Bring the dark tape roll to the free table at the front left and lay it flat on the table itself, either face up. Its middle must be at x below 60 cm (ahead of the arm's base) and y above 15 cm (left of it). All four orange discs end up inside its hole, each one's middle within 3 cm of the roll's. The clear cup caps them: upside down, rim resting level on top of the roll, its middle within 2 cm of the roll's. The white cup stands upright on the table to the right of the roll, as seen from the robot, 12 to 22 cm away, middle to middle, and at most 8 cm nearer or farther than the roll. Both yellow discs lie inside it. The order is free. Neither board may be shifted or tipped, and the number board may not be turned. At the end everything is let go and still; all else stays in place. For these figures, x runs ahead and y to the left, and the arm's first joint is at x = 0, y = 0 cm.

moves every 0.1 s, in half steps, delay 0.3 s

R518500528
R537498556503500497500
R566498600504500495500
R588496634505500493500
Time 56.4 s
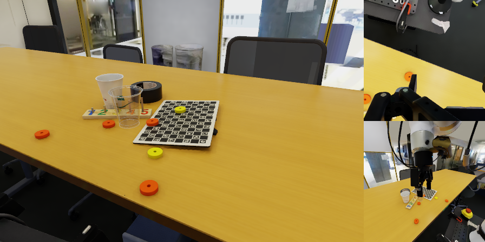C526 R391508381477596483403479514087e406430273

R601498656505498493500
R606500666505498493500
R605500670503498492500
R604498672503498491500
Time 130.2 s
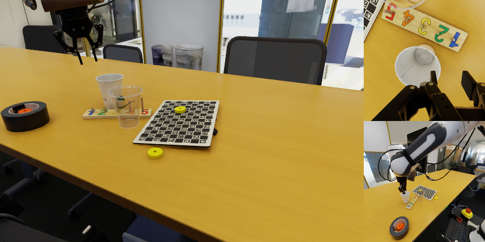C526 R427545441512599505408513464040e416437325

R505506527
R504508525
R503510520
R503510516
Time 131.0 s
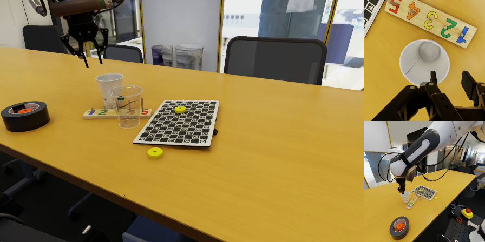C526 R429548445512599505408513462040e417439330

R499496496
R499496496
R500498494
R500498494
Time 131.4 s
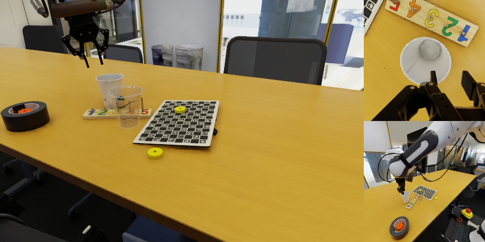C526 R429548446512599505409513462040e417440331

R500498494
R500498494
R500498494
R500498494
R500498494
R500498494
R500500494
R500500494
R499500496
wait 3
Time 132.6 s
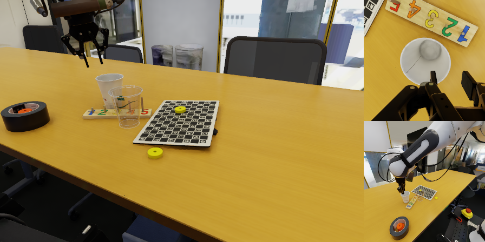C526 R429548446512599505409513462040e417440330

hold
R500528500501500498514
R499554497501500498514
R500574500501500498511
R499588504
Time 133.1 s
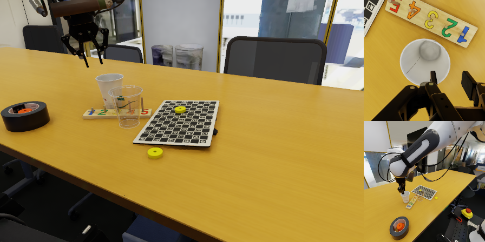C526 R429548445512599505409513462041e417439330

R498580510
R498570512
R497546514
R497526514
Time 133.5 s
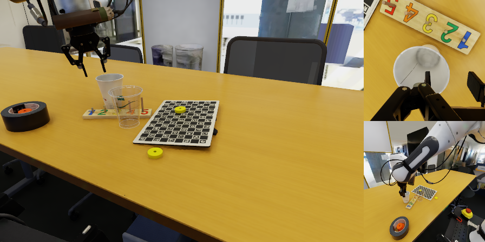C526 R429556443512599505409513460054e418440332

R497512514
R495508513
R495506513
R496506511
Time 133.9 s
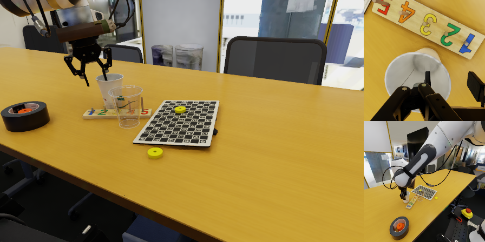C526 R429563443512599505409513460054e418442335

R498506510
R501502509
R502500507
R502498505
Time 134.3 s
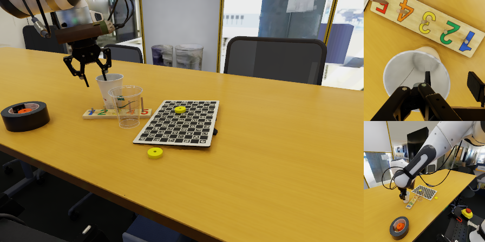C526 R428563444513599505409514462054e418443335

hold
hold
hold
R499500496
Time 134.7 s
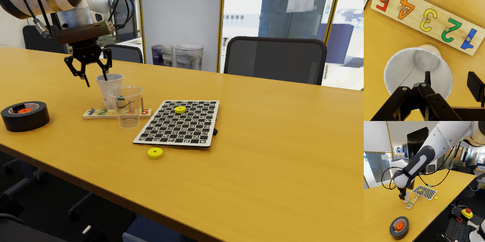C526 R429564445513599506409514462054e418443336

R499500496
R499500496
R499500496
R499500496
R499500496
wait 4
R501498498500500500460
